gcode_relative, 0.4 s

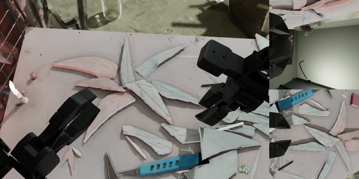R 457 -93 61, 2 35 -94, 97 -25 -7, 31. L 415 152 165, 81 -59 -2, 2 1 100, 61. Camera 156 46 777, 43 3 -90, 7 -100 0

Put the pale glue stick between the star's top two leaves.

T1 G91 G1 X-3.4 Y-38.8 Z-1.4 A4.4 B-2.0 C15.1 S24.5
T2 G91 G1 X0.0 Y0.0 Z0.0 A0.0 B0.0 C0.0 S62.1
